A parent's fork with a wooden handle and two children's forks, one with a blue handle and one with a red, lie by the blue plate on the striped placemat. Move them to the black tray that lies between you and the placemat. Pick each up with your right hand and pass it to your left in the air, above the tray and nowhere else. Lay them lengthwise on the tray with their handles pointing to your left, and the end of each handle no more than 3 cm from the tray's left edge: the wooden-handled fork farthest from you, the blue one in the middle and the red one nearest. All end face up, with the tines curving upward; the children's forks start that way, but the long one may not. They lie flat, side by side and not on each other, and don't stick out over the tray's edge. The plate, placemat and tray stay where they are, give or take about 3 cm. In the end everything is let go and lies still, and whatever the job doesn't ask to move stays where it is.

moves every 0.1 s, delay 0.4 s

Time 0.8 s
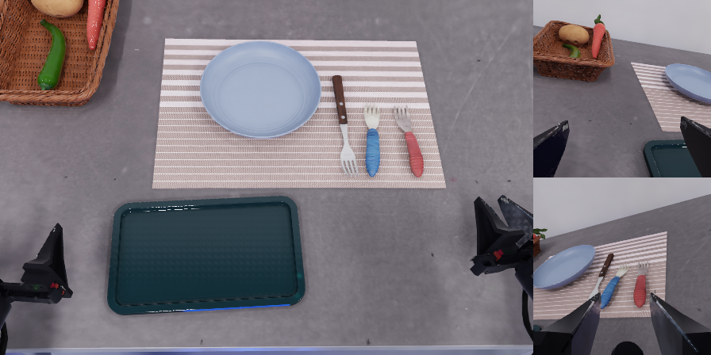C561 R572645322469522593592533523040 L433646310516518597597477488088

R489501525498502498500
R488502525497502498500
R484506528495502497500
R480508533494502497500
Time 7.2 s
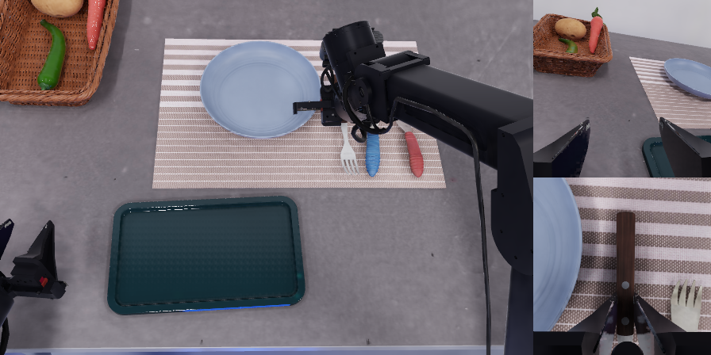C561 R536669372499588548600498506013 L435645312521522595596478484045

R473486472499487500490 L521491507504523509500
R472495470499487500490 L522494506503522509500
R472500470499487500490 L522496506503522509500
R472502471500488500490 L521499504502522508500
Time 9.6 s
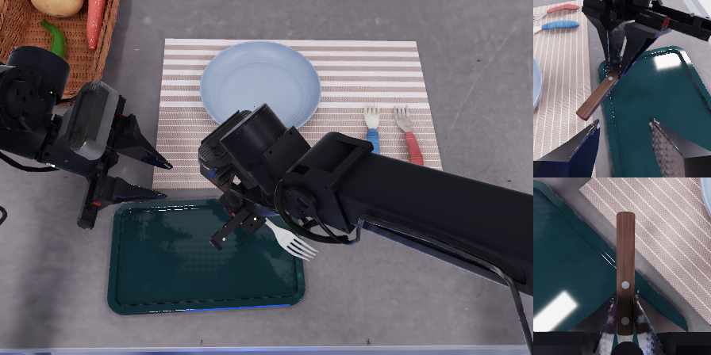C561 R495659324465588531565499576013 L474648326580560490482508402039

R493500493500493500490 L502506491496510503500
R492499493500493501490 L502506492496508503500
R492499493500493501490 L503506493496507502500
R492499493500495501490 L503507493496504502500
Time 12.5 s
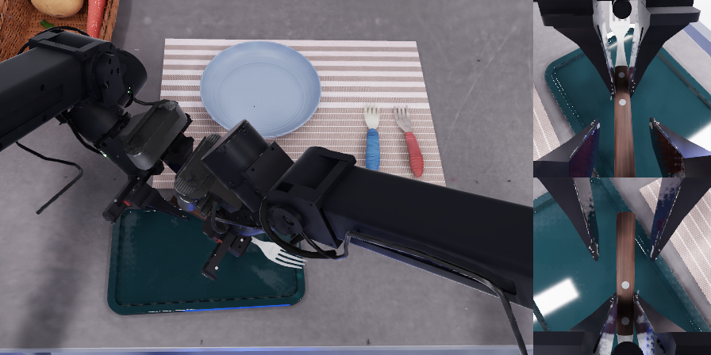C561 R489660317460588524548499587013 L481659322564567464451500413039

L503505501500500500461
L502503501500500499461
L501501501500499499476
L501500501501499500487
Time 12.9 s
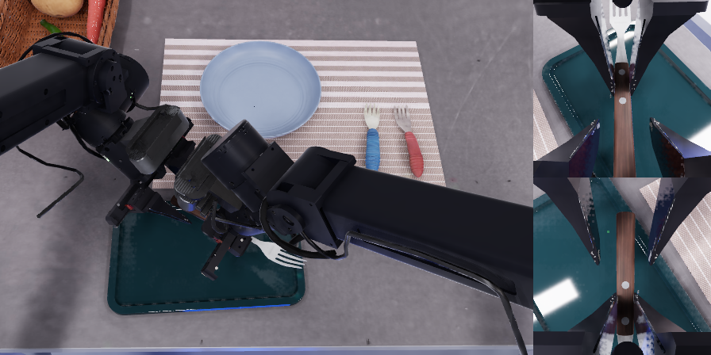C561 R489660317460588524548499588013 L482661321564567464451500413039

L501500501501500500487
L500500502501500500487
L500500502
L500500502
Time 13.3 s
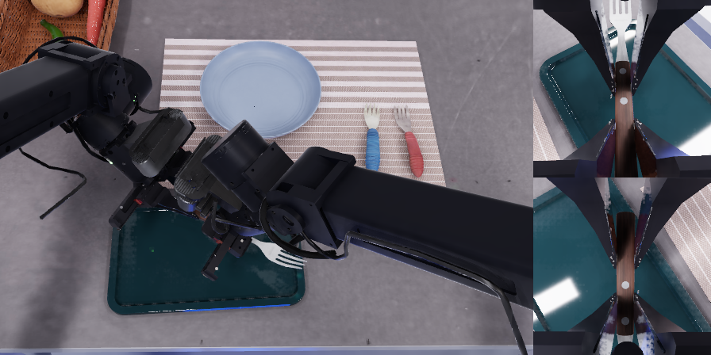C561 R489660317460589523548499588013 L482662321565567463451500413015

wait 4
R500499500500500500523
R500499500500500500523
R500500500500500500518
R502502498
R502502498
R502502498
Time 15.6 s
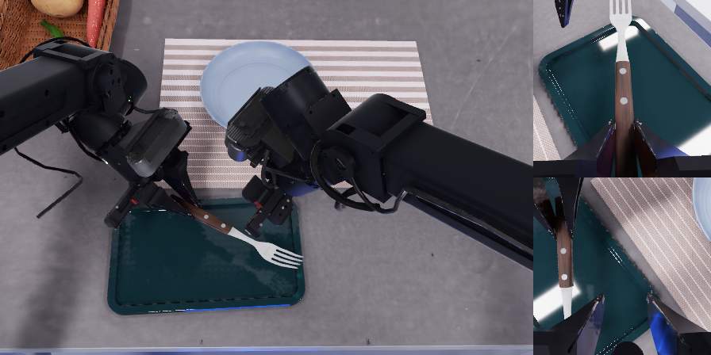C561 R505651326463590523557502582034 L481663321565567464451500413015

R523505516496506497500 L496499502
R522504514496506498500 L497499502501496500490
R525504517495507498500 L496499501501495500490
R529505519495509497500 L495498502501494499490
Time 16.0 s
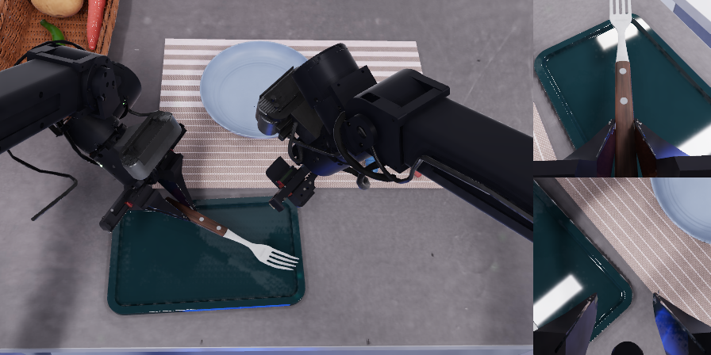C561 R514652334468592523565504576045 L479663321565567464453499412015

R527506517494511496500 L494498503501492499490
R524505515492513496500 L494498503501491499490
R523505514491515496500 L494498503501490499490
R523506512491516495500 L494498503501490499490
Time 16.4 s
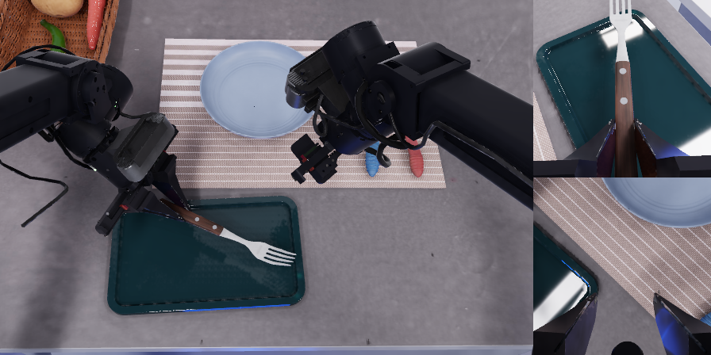C561 R525654342473594521574506567046 L477663321566568468458499409015

R521506510491516495500 L495497503501490499490
R520507509491517495500 L495497504501490499490
R518507508491517495500 L494498504502490498490
R518507507491517495500 L494498504502490498490
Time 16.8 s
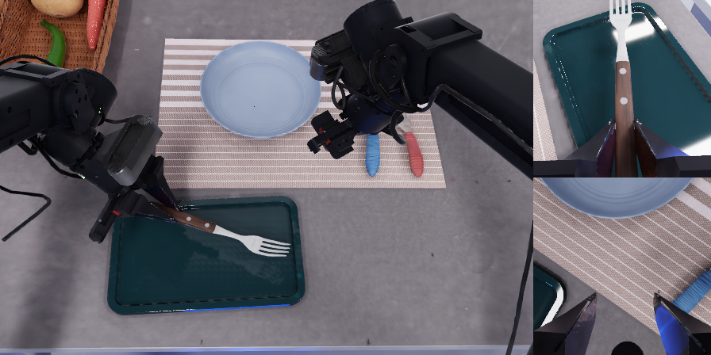C561 R533655348481597516585508553046 L474664320569569476468498405015

R517507506490517495500 L494498504502490498490
R516507506490517495500 L495498504501490499490
R515508504490517495500 L495499504501490499490
R515509503490516495500 L495499504502490499490
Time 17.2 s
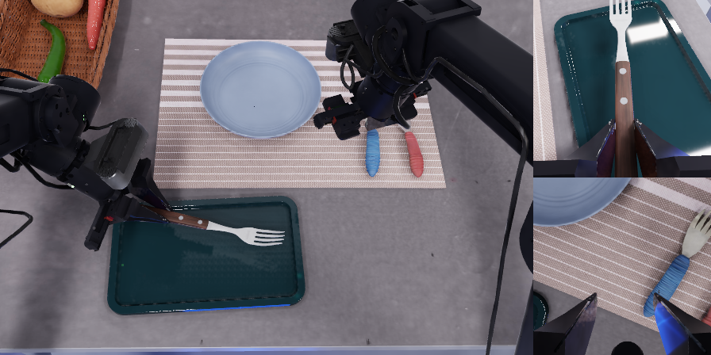C561 R537657352487599510593508536046 L471664320570569483479498402015

R514509502490516495500 L494500505502490499490
R512509502491516495500 L494501505502490499490
R509507499493511495500 L496500505502493499490
R508506499495508496500 L497501505502495500490
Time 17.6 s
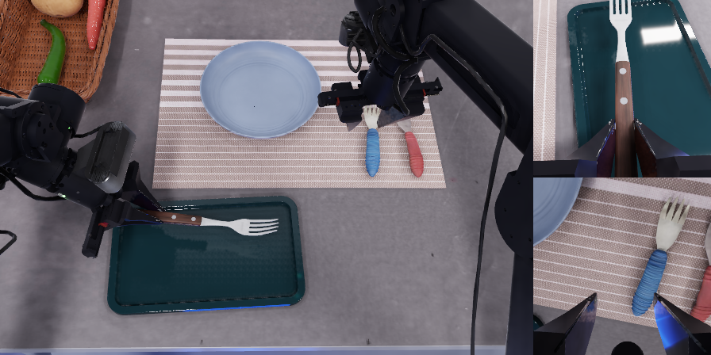C561 R542659356494600501599506513046 L468665320572569493492498400015

R508506499495507496500 L497501505503495500490
R508507500495507497500 L497502504503495500490
R508508500496505497500 L499502504503497500490
R508509500497502498500 L500503505503498499490
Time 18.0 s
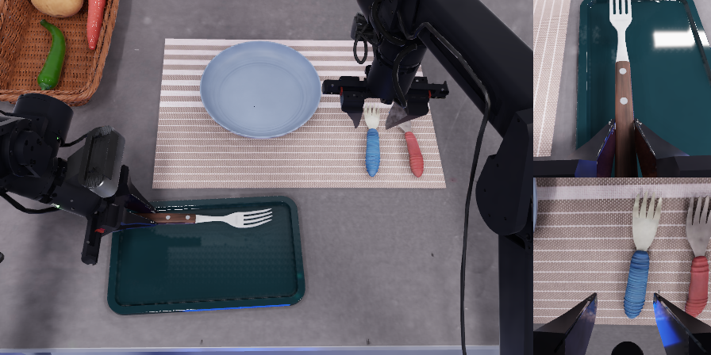C561 R544661357497600494600503499046 L467666320572569499501497400015

R506507500 L500503504
R505505499 L500501504
R504503498 L500499503
R503502498 L500499503
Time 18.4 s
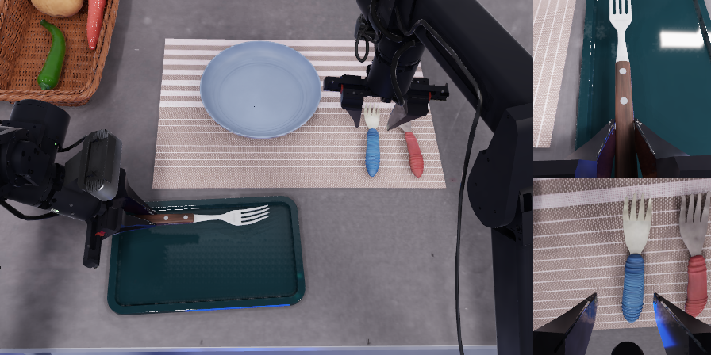C561 R546663358498600491600501491046 L466668320572570503506498400015

R503502498 L500499503
R503502498 L501499503
R503502499 L501499502
R502502499
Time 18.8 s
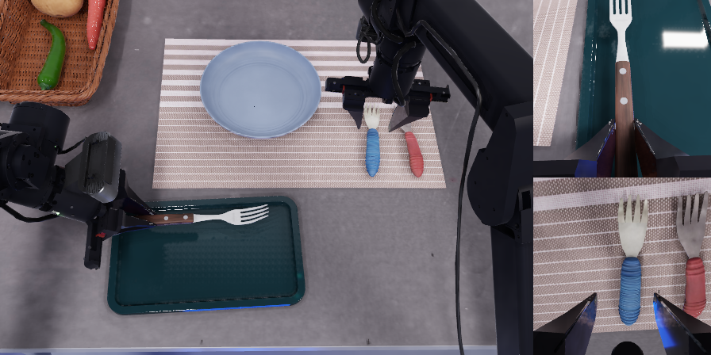C561 R546664358498600490600501491046 L466668321572569503506498400015

hold
hold
hold
R501504499 L500503501
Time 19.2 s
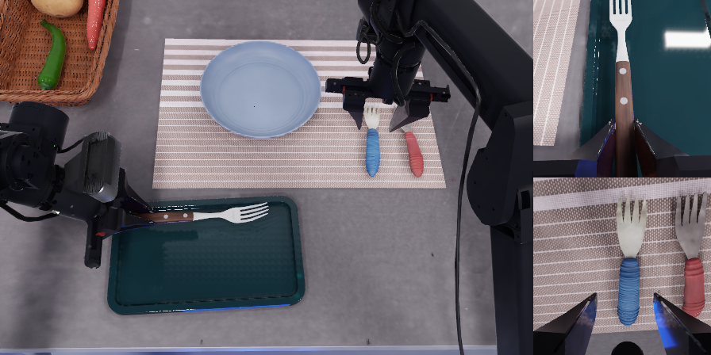C561 R546664358499599490600500491046 L466668321572569504506500400015

R501508498 L500507501
R502511497500501499500 L499510501
R501510500 L499511501
R500508501 L500510501
R499508501 L500509501
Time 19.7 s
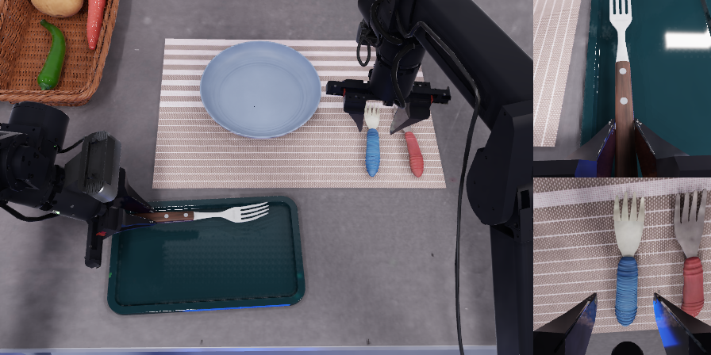C561 R547666357500599488600499492046 L466669322572569505506500400015

R499504501 L500505501
R500504501 L500502500500501500514
R500505501 L500501500500501500511
R500504501 L500502500500501500508
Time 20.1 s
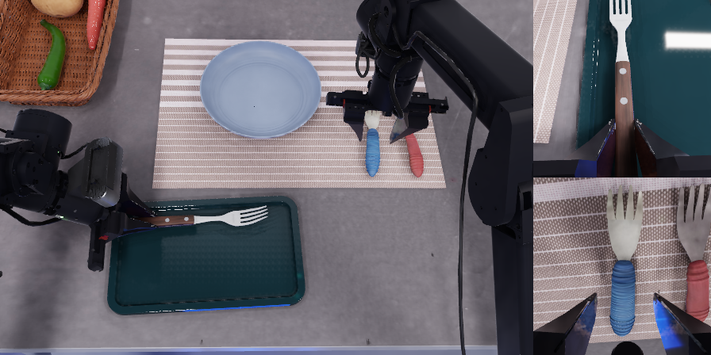C561 R548670356501599488600498492046 L465672322572569505507500400015

R499504501 L499502500
R499506501
R499504501
R500500501501501501460
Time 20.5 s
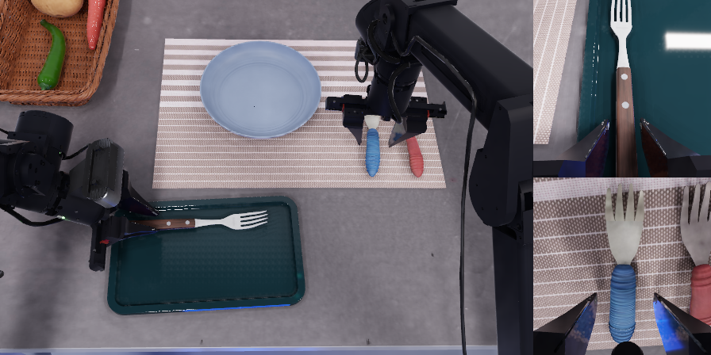C561 R548672356501599488600498492046 L466673322573568504506500400025

R500498501501501500460
R499498500501501500468
R499498501501500500481
R500498501501501500481
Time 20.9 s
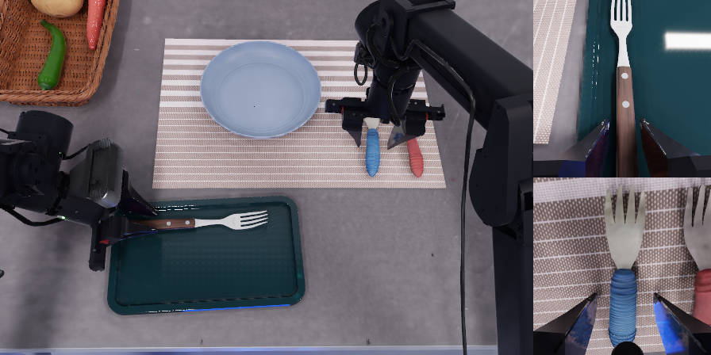C561 R548674356501599489600499492033 L466673322573568504506500400025

R500498501501501501481
hold
hold
hold
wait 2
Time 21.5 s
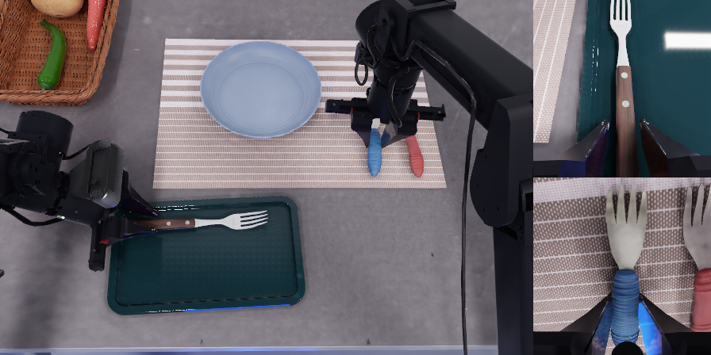C561 R548673356501599489600499491021 L466673322573569504506500400025

hold
hold
R500492500 L497493500
R500484500 L495487500
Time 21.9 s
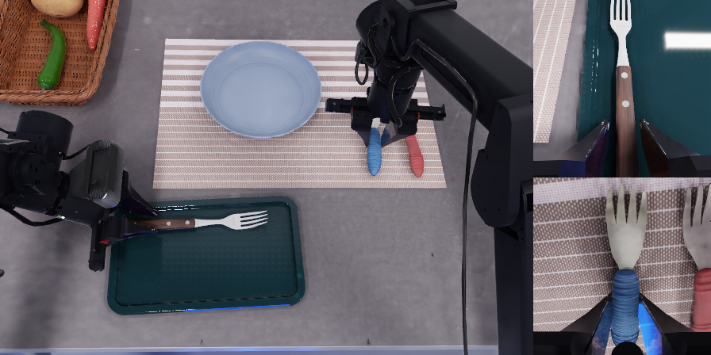C561 R548673356500599490600499491021 L466673322573569504506500400025

R494472496 L495481498
R489466490499501500490 L497479497500499500500
R490476491 L499485497
R483486485499503500490 L503488496500497499500
R476492478499505499490 L506487495500494499500
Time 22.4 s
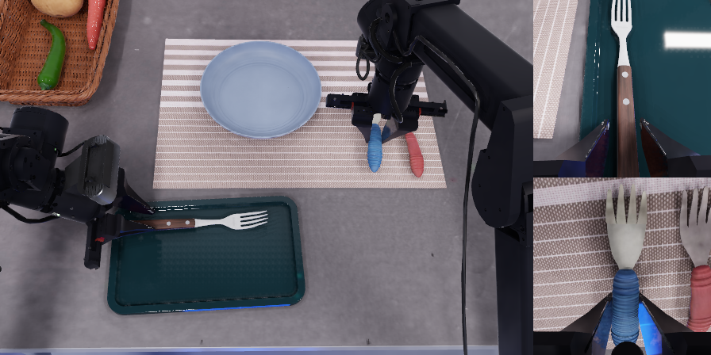C561 R547668357499600491600500490021 L464670322572569504506500400025

R476493480499505500490 L507487496501494499500
R474496481500505500490 L510488497501493498500
R474500479500507500490 L511489496501491498500
R478500482500507500490 L510490497502491498500
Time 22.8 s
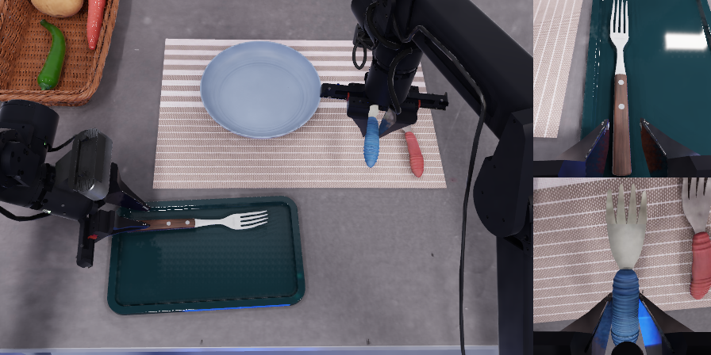C561 R543661352499599490599499488021 L464665321572569506508499400025

R474499482500506500490 L511490498502491497522
R472500480500507500490 L512490497502490497522
R477501482500507500490 L511490499502491498513
R477501482500507500490 L513489499502490497500
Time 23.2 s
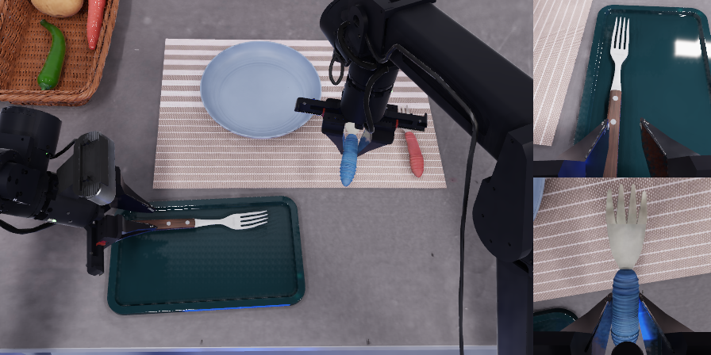C561 R533660344499599489598499481021 L467662318573568512517500401025

R477500482500508500490 L515489497502489497500
R479500483500510500490 L517488496502487496500
R479500484499510500490 L518487497503486496500
R482500486499510500490 L518487497503485496500
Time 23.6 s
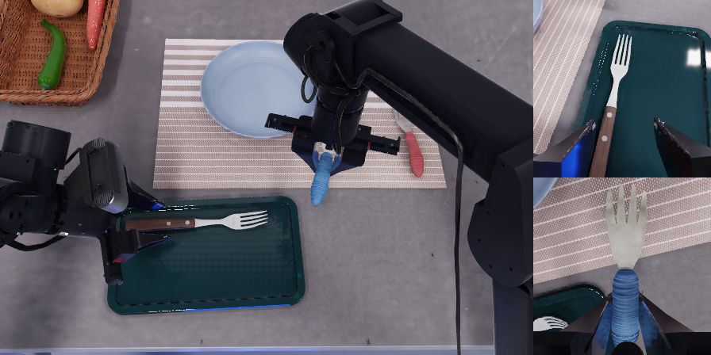C561 R523660335498599489596499474021 L472659316572566522528501404046

R484501487500510500490 L517487498503485496500
R485501487500509500490 L516488499503485495500
R485500489500509500490 L516488499503486495500
R487500489499510500490 L515488500503486495500
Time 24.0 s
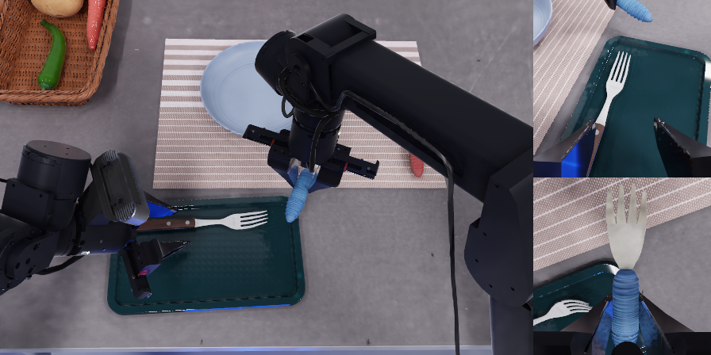C561 R516660329496599489593499464021 L478656313570564531539502408046

R487500490499510500490 L515488501504485495500
R489500490500510499490 L514489501504485495500
R489501491500509499490 L513489501504485494500
R490500491500509499490 L512490502504485494500
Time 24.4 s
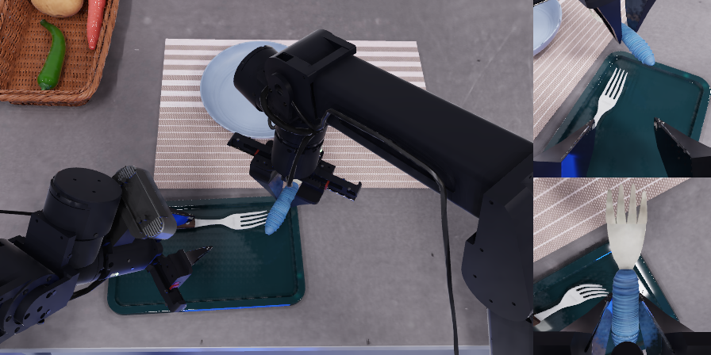C561 R510660325494599489589500454021 L484654311566561543552503415046

R491500493500509500490 L511492504504486494500
R495500495500506500490 L507493505503490495500
R496501496500504500490 L506495505502492496500
R496501496500504499490 L506496504502493496500
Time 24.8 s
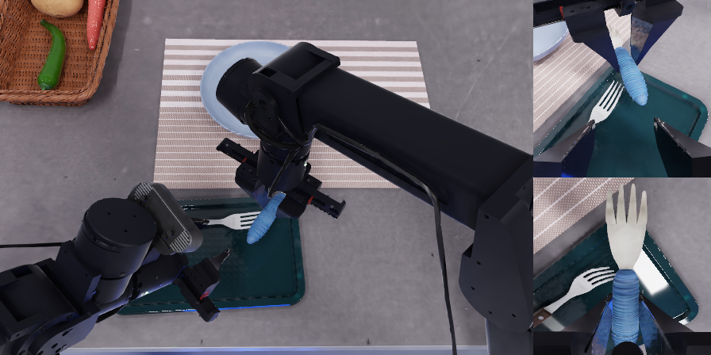C561 R505660321493599489582500443021 L490653309560558555566503425046

R495500495499504499490 L507496504503493496500
R495500494 L506497506503495496500
R495500495 L504499507502497496500
R495501497 L503499506502498497500
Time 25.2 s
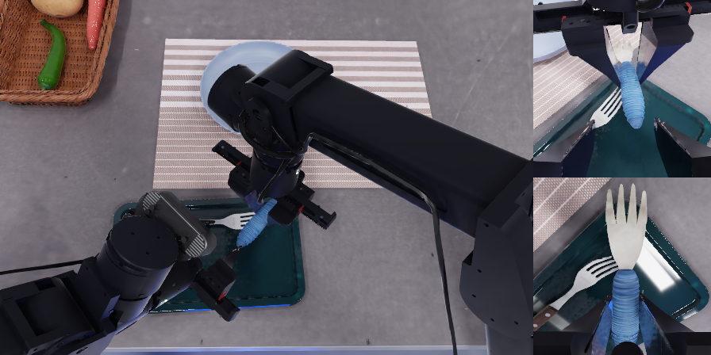C561 R503660319492599489578500438021 L492653309556556561572503431046

R497501498 L503496504502498497500
L503494503502499497500
L502493503502499497500
L502493503502499497500
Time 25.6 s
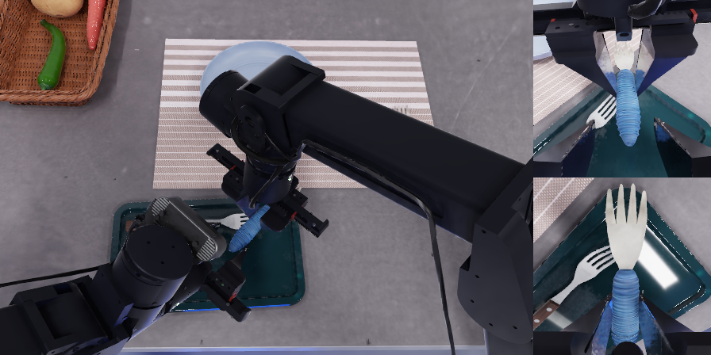C561 R501660317491599489576500435021 L494655310554555563575503434046

L502494502502499497500
L502494502502499497500
L501495502
L500496502
L500498501
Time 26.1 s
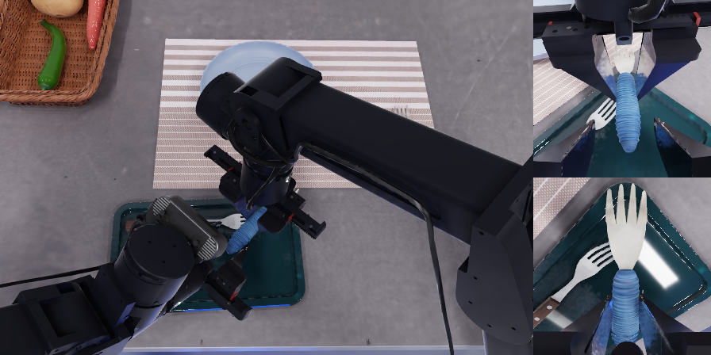C561 R501660317491599489576500435021 L494655310554555564575503434046

hold
hold
hold
hold
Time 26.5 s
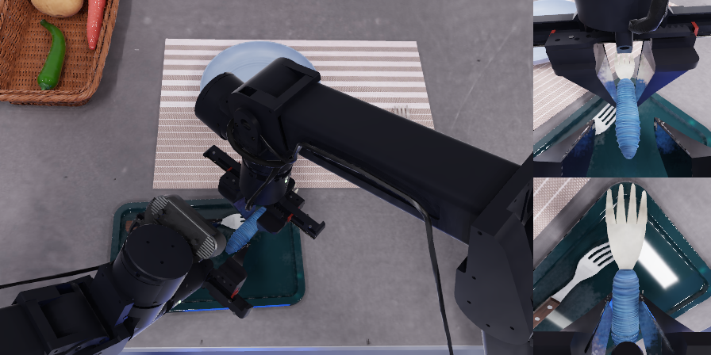C561 R501660317491599489576500435021 L494654311555553565575502434046

L502504500
L504508501
L505512502
L505511503
L503506502
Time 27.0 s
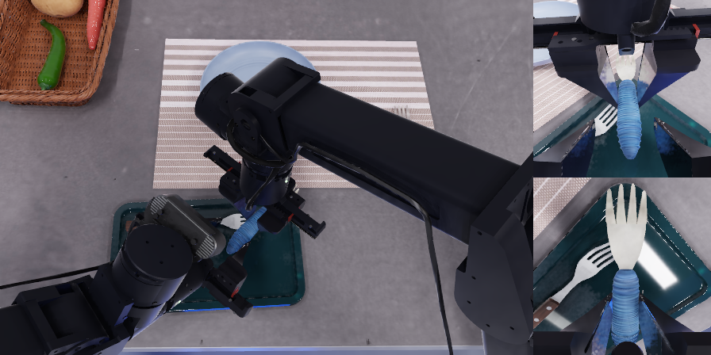C561 R501660317492599489576499435021 L494654311555552565576502435046

L503505502
L503507502
L502508502
L502507502
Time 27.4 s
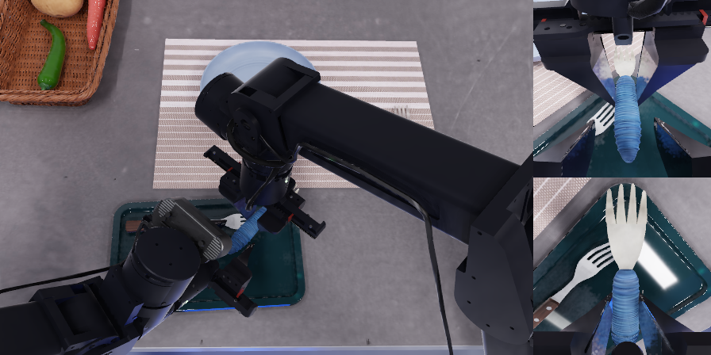C561 R501660317492599489576499435021 L496658312555552565576502435046

L502507503
L502506502499500500460
L502504500499500500460
L501503500499501500468
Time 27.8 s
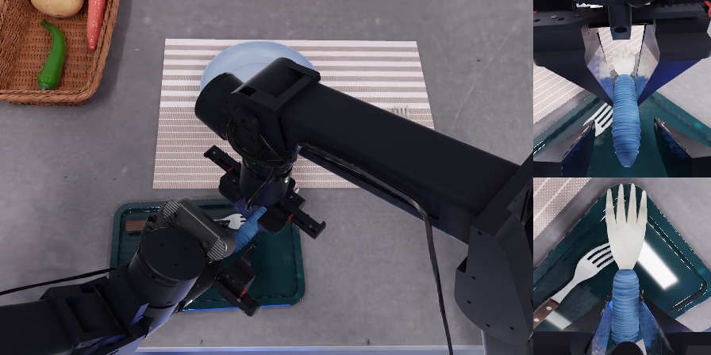C561 R501660317492599489576499435021 L497660312555552565576502435046

L501502500500501500478
L501502500500500501478
L500501500500500501478
hold
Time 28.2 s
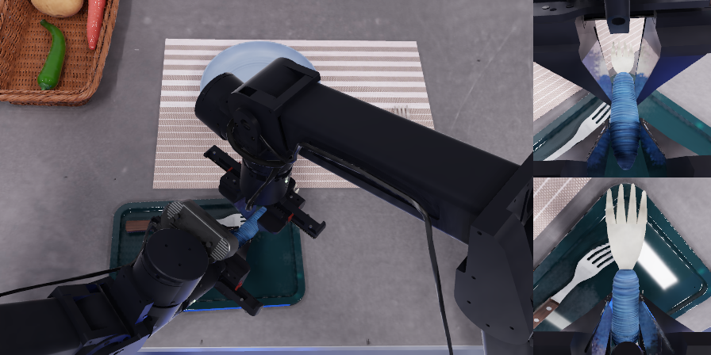C561 R501660317492599489576499435021 L497661313555552565576502435023

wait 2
R500500500500500501523
R500500500500500501523
R499500500500500500518
R501500500
hold
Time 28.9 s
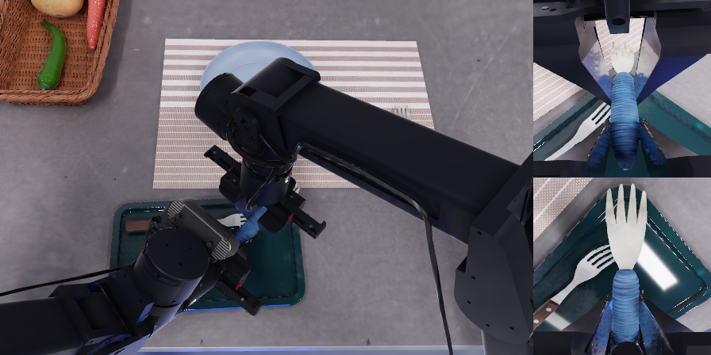C561 R501660317492599490576499435022 L497661313555552565576502435023

hold
hold
R502488502
R503476503
